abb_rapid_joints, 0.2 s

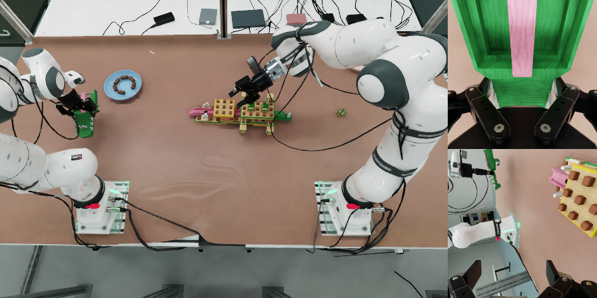R joints 37 17 -7 -123 78 107 -41, 353 -47 217, -42 82 -38, 6 -39 -92, 88. L joints 17 -11 1 -157 2 139 5, 344 633 120, -10 -1 -99, 16 -99 0, 82. Camera -268 -27 1087, 42 2 -91, 0 -100 -2
T_ROB_R: MoveAbsJ [37.5,16.8,-7.4,-123.3,78.0,107.3,-40.9], vmax, fine, tool0;
T_ROB_R: g_MoveTo 88.3;
T_ROB_L: MoveAbsJ [16.7,-11.5,0.8,-157.2,1.6,139.1,5.4], vmax, fine, tool0;
T_ROB_L: g_MoveTo 82.2;

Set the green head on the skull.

T_ROB_R: MoveAbsJ [35.6,16.1,-7.4,-125.2,84.6,106.0,-54.6], vmax, fine, tool0;
T_ROB_R: g_MoveTo 88.6;
T_ROB_L: g_MoveTo 42.0;
